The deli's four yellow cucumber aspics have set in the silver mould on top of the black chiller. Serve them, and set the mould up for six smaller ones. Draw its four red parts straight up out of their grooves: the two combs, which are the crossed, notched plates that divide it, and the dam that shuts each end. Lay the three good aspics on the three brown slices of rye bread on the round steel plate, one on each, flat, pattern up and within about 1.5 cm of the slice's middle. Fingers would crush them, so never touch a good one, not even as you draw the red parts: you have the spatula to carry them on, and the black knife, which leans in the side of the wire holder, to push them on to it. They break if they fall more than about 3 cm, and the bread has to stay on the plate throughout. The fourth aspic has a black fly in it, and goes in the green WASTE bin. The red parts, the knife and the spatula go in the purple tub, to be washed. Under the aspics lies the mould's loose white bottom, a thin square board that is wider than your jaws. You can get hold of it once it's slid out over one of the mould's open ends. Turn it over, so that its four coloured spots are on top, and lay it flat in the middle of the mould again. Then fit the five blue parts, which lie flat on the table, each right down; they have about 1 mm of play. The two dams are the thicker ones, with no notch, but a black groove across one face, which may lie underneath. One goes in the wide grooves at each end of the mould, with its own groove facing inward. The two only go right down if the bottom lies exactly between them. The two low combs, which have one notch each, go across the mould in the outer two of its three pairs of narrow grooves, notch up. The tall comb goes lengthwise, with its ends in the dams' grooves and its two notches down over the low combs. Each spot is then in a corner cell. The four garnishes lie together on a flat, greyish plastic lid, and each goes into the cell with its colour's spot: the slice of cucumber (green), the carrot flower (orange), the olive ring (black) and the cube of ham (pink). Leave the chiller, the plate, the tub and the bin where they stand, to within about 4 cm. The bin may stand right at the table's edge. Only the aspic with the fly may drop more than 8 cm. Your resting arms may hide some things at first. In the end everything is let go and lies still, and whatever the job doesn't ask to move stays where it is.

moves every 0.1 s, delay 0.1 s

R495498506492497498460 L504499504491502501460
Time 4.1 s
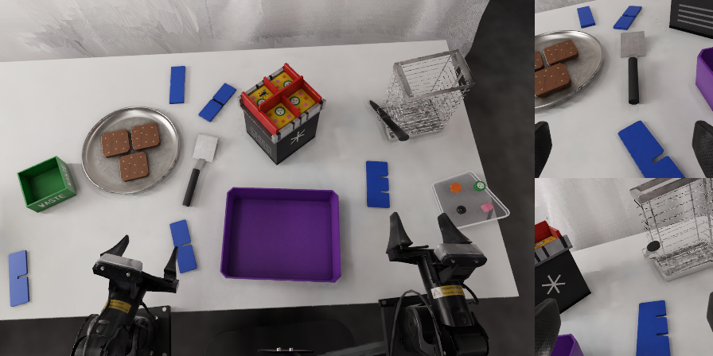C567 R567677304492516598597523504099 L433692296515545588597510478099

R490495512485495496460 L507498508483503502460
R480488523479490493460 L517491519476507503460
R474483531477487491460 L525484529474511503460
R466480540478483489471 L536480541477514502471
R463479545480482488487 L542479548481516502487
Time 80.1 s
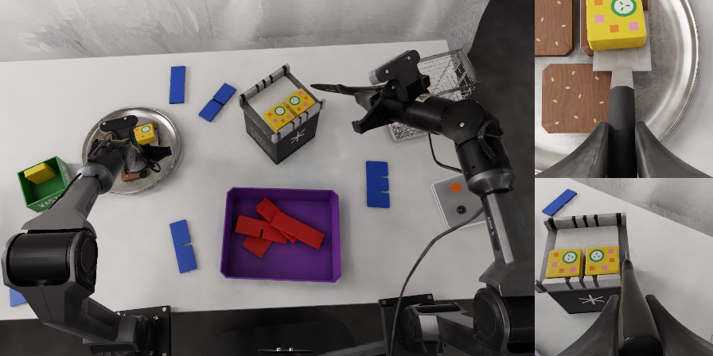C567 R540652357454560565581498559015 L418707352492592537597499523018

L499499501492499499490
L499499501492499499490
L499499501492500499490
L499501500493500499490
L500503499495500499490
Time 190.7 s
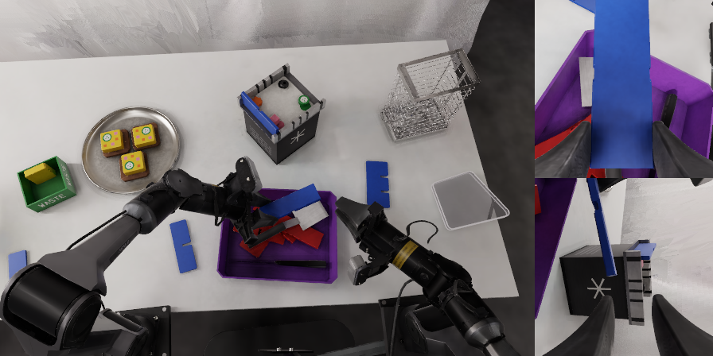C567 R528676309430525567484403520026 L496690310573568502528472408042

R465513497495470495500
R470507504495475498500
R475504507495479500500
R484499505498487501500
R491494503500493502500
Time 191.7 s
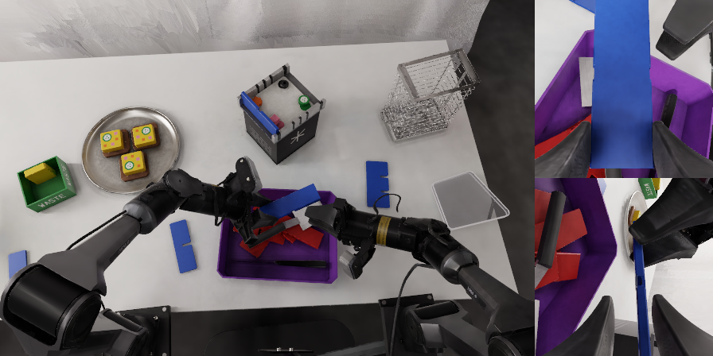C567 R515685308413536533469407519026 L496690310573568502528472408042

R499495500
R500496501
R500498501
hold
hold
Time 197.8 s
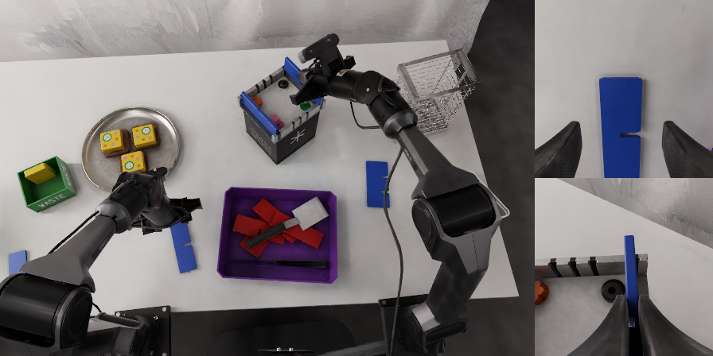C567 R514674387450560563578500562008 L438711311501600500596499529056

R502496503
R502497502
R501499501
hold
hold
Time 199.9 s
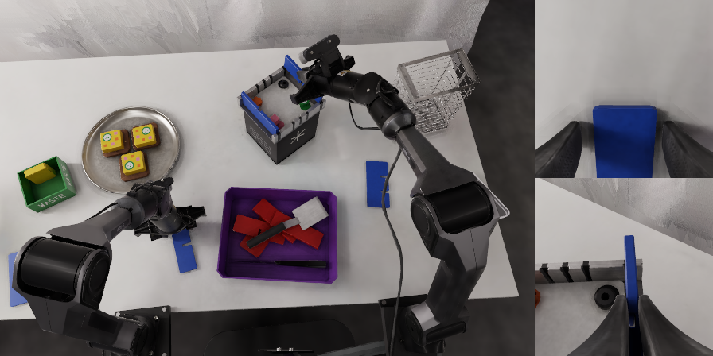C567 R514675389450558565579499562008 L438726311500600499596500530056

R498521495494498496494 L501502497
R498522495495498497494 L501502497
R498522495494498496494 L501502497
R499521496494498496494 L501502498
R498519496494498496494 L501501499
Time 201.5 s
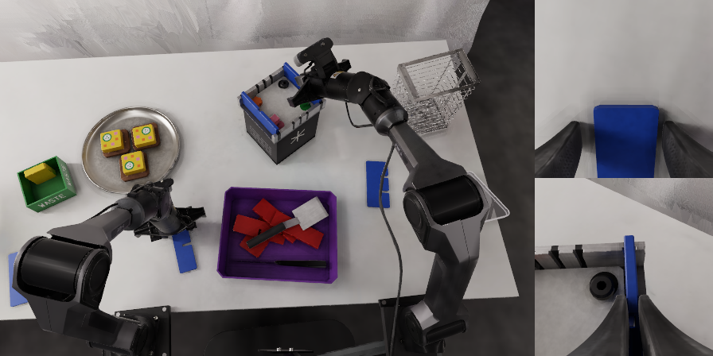C567 R514681389453564561578499562008 L437727311500600500596500530056

R500510497497499499494
R500510497497499499494
R500509497497499499494
R500502498499500501515 L501501499500501500460
R501494500501501502515 L501501499500501500460
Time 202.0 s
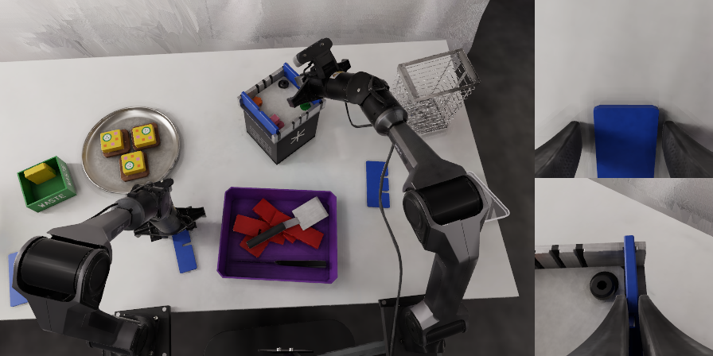C567 R514682389453564561578498562009 L437727311500600500596500530050

R503480497501501502511 L501501499499501500460
R505458496503501502500 L501501499499501500460
R507442494504501502500 L501501499500501500460
R509429494505501502500 L501501499500500500460
R503437482503502507505 L501486499
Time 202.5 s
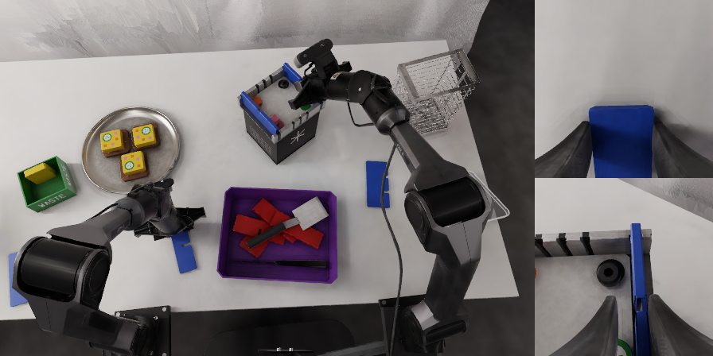C567 R514679386453568557578500563021 L437727311500600500596500529041

R495450468499503511505 L501471499
R486466453495504516500 L507458503501499496490
R478476442491504520500 L513450508503497493490
R473480437490504523500 L526448515505495486490
R472479438491504524500 L536447520507494482490
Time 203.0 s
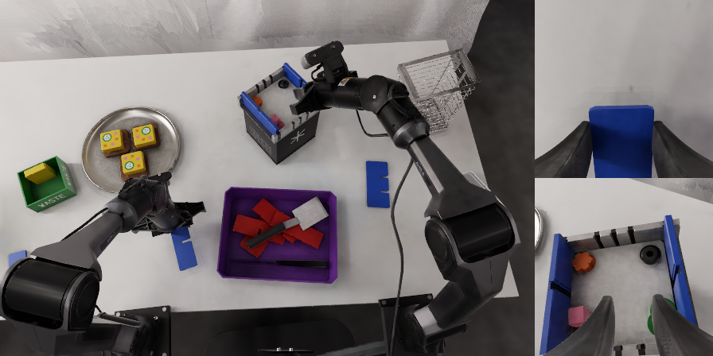C567 R512670370447567552579517559025 L441716312505600501595495530041

R474477440491505524500 L543446523508493478490
R475477441491506524500 L546445525509492477490
R476477441491507524500 L546444525509492476490
R476478441491507523500 L546443525510492476490
R478479446492506522500 L547442525510492476490
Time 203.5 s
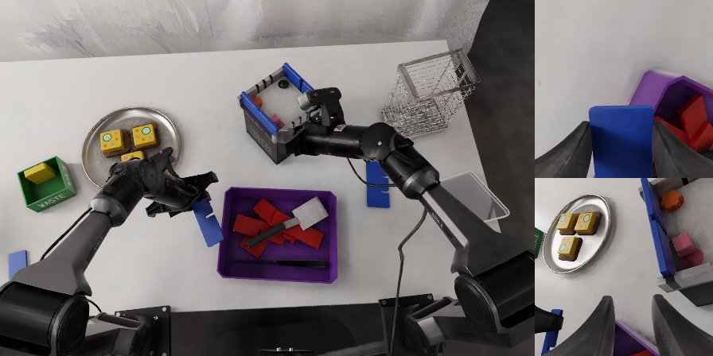C567 R502668342432560542573549548025 L457697322531594514586466538041

R480480450492506521500 L548441524510493476490
R484481461494506518500 L545443523510493477490
R488481469496506515500 L542445523510493479490
R494482484499505511500 L534453520509493482490
R498482495501504507500 L528458517508494485490
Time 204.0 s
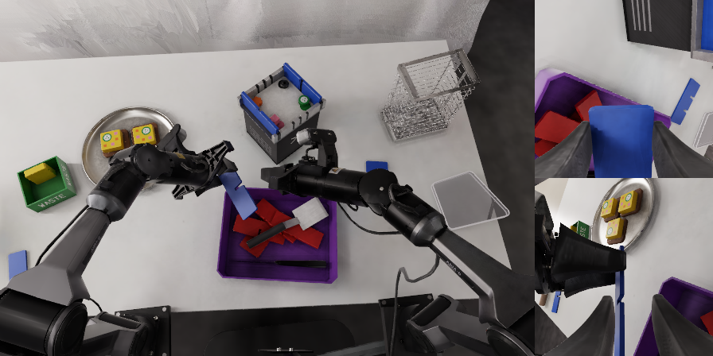C567 R494667323423551537563569536025 L474680331554580527569439540041

R501483501503503505500 L517471511505496490490
R502483503503502504500 L509479507504498494490
R502484503504502503500 L504485504503499497490
R502484503504502503500 L502488504503499498490
R501486503503502503500 L502488504503499498490
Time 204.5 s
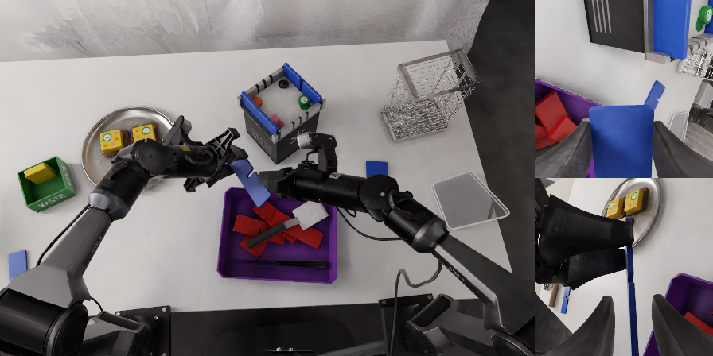C567 R494666321422549538561571535025 L480674334560573532562432540041

R501490503502501502500 L502488504503499498490
R500494502 L501489503
R500496502 L501492501
R500497501 L500495500
R500498501 L500498500
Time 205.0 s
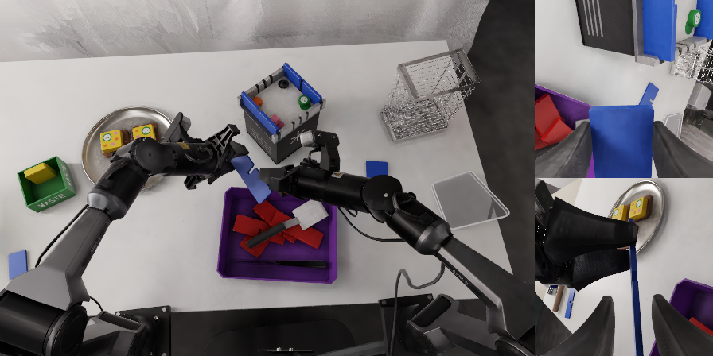C567 R494663322421547540560571536025 L480671335560572534560431539041

hold
hold
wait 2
R491506505
R482512509
R476518514
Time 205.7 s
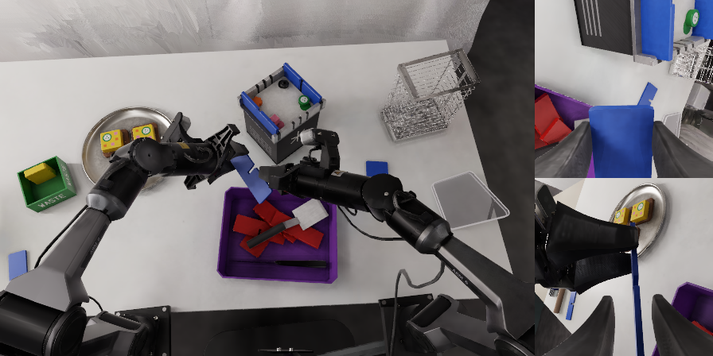C567 R493663323421546540560572536025 L480671335561572535560430539041

R473522515
R481517510
R489511505
R495507501
R497505499
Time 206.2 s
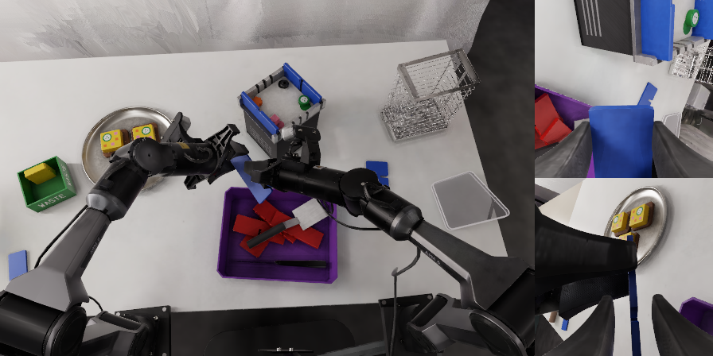C567 R486667328421546541560571536025 L480671335561572535560430539041

R498506499499499498475
R498506499499499498475
R498505499499499498488
R498504498
R499504498
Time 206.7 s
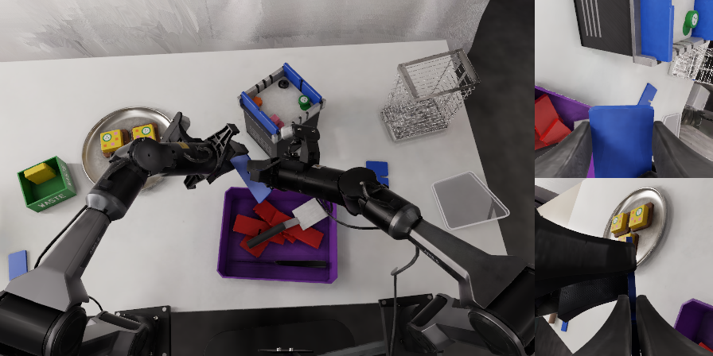C567 R486668328422546542561571535005 L480671335560572535560430539041

R499504498
R499504498
R499504498
R499503498 L500500499500501500516
R499503498 L500500499500501500516
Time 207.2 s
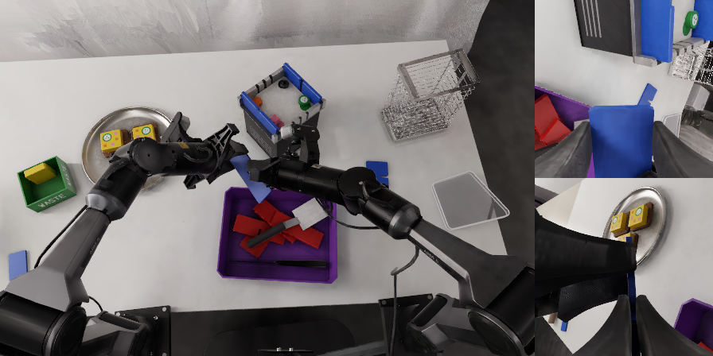C567 R486668328422546541561571535005 L480671335560572535560430539042

R499503498 L500500499500501500514
hold
R501499500
R501499500
hold
L491491495
L481481490
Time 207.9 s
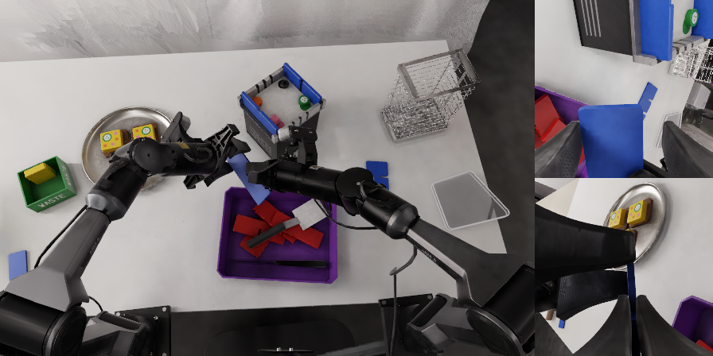C567 R485669327422547540561571536005 L480671335561572534560430538056

L469482486501499503500
L461488486502499506500
R506487513506500499497 L450505485504499512500
R510476525512500497497 L441520484504499516500
R516465542519500493497 L435528483504498519500
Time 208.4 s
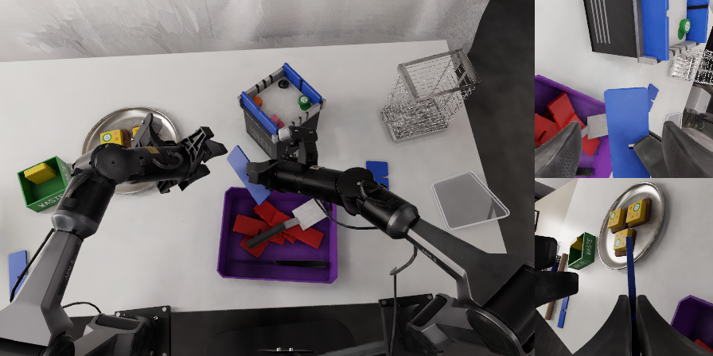C567 R486668328422547541562569537005 L467664330557572539563431536056

R520460553523500489497 L433530482504498520500
R523466560523500485497 L432529482503497520500
R526474563522500482497 L432529481502497520500
R527487565519500478497 L432529481499496519500
R528497566517501475497 L432529481497496519500
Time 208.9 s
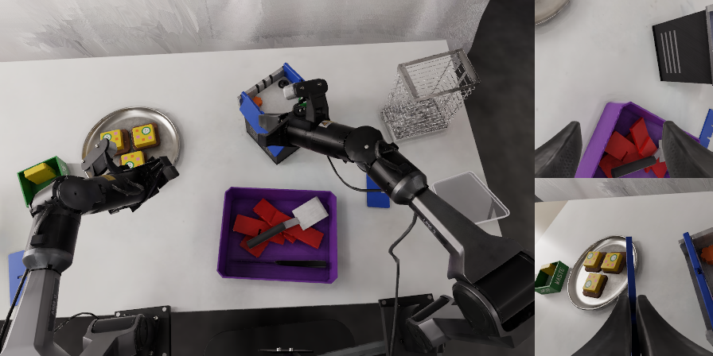C567 R493657350429546553570543556005 L441673323536581546576446536056

R528510564514501474497 L433529480494495518500
R528519563511501474497 L433529479493495517500
R525525554508501478497 L433529478490496515500
R522527545507501482497 L434529478488497513500
R517525531506501490497 L434531478486498511500
